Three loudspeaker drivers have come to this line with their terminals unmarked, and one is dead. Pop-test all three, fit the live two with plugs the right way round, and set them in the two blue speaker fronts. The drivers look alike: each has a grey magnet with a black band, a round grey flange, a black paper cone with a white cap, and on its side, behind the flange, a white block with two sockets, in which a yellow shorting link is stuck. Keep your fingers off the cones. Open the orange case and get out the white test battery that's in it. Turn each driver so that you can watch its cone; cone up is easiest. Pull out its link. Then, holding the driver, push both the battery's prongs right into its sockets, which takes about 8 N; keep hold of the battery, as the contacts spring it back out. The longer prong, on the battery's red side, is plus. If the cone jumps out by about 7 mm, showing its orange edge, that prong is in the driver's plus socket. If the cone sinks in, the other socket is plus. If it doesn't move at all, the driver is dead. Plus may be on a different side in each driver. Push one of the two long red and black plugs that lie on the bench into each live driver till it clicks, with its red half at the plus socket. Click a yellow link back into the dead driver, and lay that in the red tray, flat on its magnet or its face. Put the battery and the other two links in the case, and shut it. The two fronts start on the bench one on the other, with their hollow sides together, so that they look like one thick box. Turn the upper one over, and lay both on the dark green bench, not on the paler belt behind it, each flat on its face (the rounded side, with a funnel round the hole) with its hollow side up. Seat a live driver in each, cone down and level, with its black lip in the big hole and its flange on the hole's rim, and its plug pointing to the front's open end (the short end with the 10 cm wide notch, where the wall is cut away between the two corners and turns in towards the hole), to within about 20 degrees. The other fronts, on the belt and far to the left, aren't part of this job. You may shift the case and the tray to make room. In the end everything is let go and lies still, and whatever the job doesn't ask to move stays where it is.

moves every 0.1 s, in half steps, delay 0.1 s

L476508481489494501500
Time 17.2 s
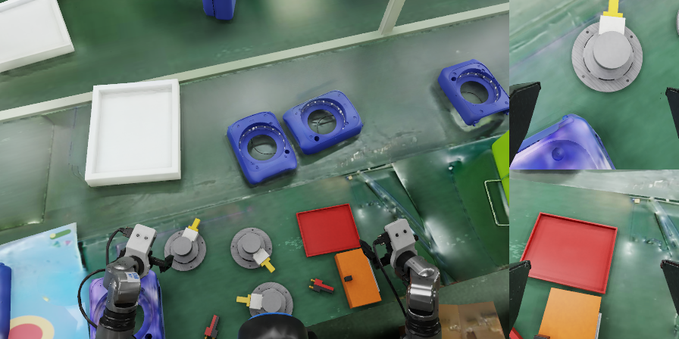C565 R574738317466562571591502542082e585726249 L440744307522584549594495467082e431714249

L454514463477488502500
L449516460475486502500
L448512455473484501494
L443506450472482503494
L448502455474484504500
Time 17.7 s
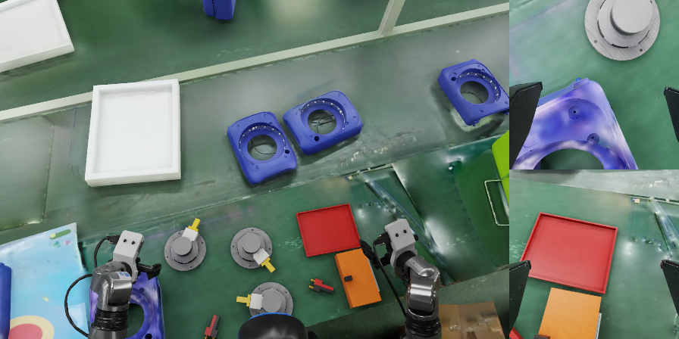C565 R574738317466562571591502542082e585726249 L429746298517592535597491478077e430709246

L449508451474484504495
L444514444470480504500
L448514447474482505500
L450520447474480505500
L445528440471478507500
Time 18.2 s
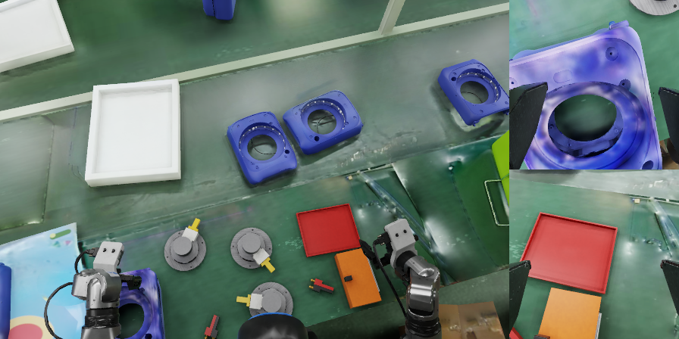C565 R574738317466562571591502542082e585726249 L421748289512597521599489490072e430704245

L448526447476480506500
L448526445475480508500
L452526446477480508500
L454526448477480508500
L468520463484486504500
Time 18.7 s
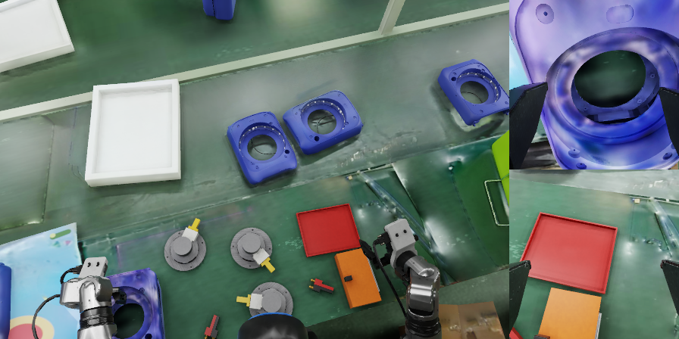C565 R574738317466562571591502542082e585726249 L410754277507600503599493508072e430704245

L471512468486486505500
L475508469488488505500
L475508469486488505500
L480506474489490503500
L479504476490490506500
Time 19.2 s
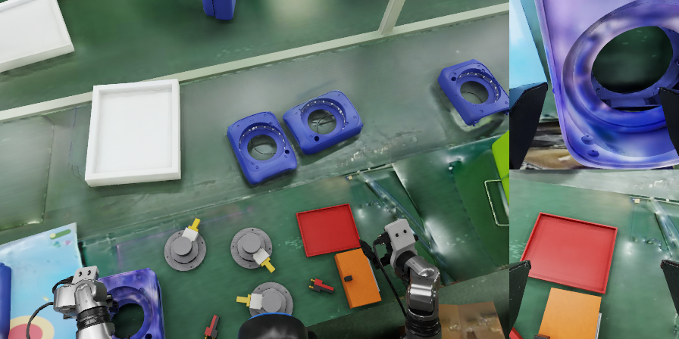C565 R574738317466562571591502542082e585726249 L406756272506600496599495515072e430705246

L483504477490492506500
L485504479491494504500
L483504479491492504500
L484502481493494504500e501492504
L490502485495496503500e501490502
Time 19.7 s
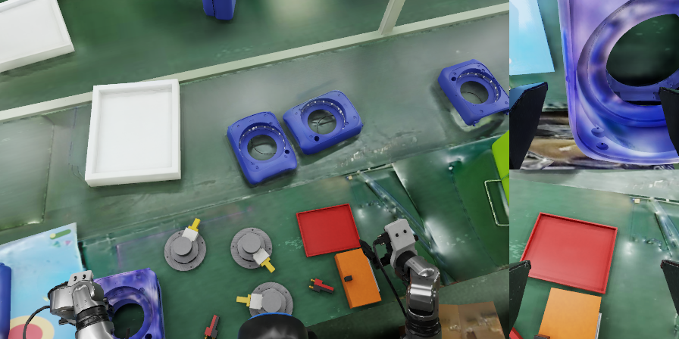C565 R574738317466562571591502542082e585726249 L404757269504600492598497520072e430706247

L495504486496496501500
L492504483493496502500
L492500490
L492498492
L494500492
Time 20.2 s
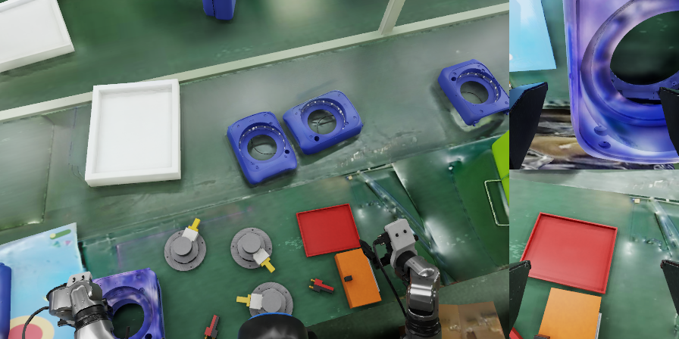C565 R574738317466562571591502542082e585726249 L403757268504599490598498521072e431705247

L495498495
L497500497
hold
hold
hold
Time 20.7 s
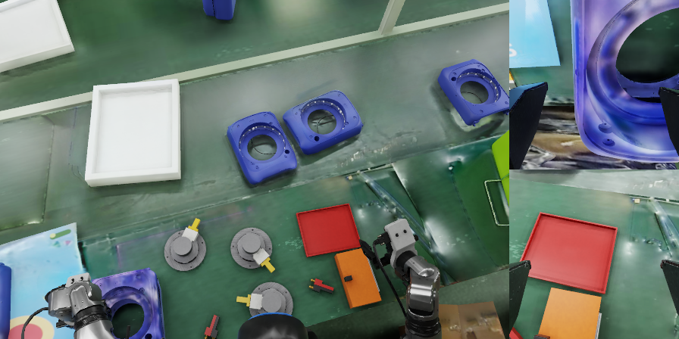C565 R574738317466562571591502542082e585726249 L403757267503599489598499522072e431705247

hold
L497522497501500502500
L493540496
L496546501504500501500
L498526508
L497522503
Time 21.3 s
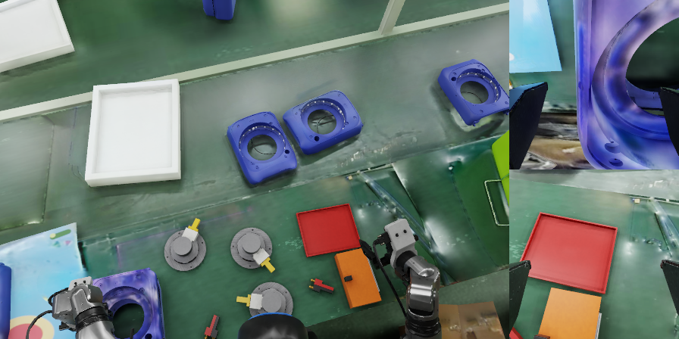C565 R574738317466562571591502542082e585726249 L402764266502599489598501522072e431708247

L499522502
L500524500
L499518502
L501516502
L500516500
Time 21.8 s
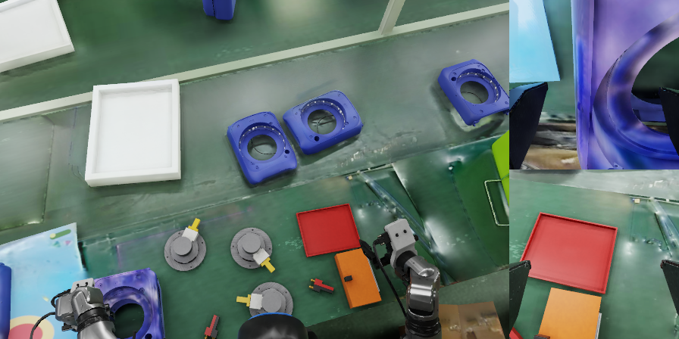C565 R574738317466562571591502542082e585726249 L401768266502599490598501521072e431710247

L502518499
L502518501
L502512501
L500506500
hold
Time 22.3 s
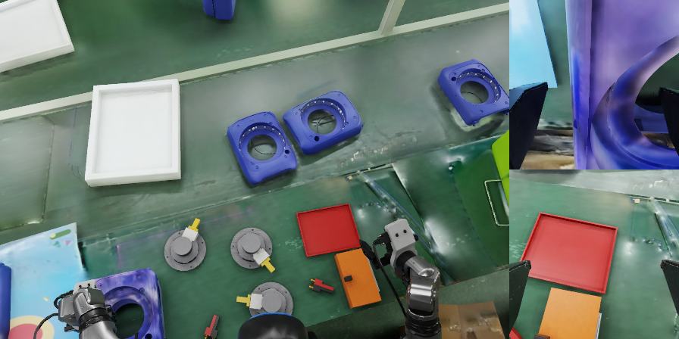C565 R574738317466562571591502542082e585726249 L401771266502599490598501521072e431711248

L500502500500498500460
L502502501500498500460
L500500500499498502460
L502500501500500500462
L502500501500500500462
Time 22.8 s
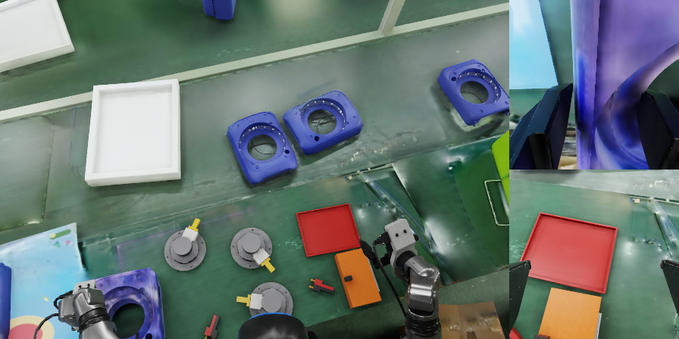C565 R574738317466562571591502542082e585726249 L401771266501599490598501522039e431711248

L500500500500500500462
hold
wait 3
R478492498499490510500 L500470500
R458484495499480520500 L500440500
R456484495499480520500 L502440501
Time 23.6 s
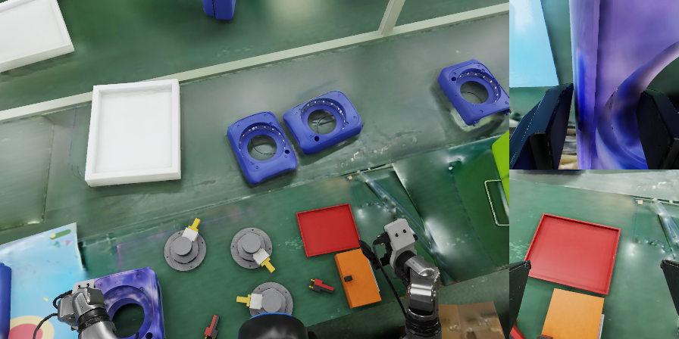C565 R571737317460560569589506546082e585726250 L402767267502600491598500522039e431709246

R450482493498476522500 L503454497510504492490
R438476492497472526500 L508462500522508481490
R430474492496466530500 L519458515532512473490
R428474489496466532500 L531456533537514468490
R429476487496466532494 L538454535537514470490
